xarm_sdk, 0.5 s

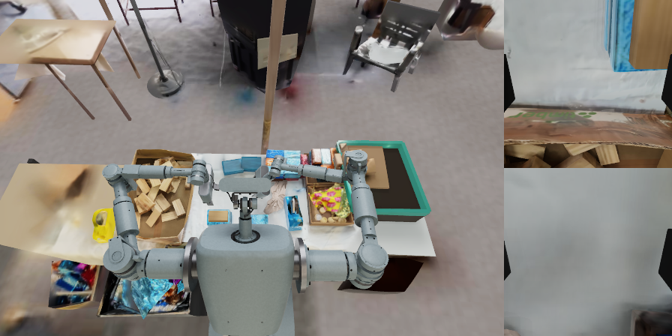R 494 -17 82, 19 32 -93, 98 4 21, 88. L 381 194 237, 0 0 -100, -100 0 0, 88. Camera -155 -38 1474, 49 2 -87, 1 -100 -2
right.set_servo_cartesian([493.6, -16.5, 81.7, 167.3, -17.7, 96.1])
right.set_gripper_position(850)
left.set_servo_cartesian([380.5, 194.5, 236.9, -179.8, -0.1, -90.2])
left.set_gripper_position(850)

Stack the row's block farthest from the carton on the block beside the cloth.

right.set_servo_cartesian([619.3, -14.7, 92.6, 167.1, -19.5, 96.4])
left.set_servo_cartesian([377.8, 192.6, 234.6, -180.2, -0.3, -90.1])
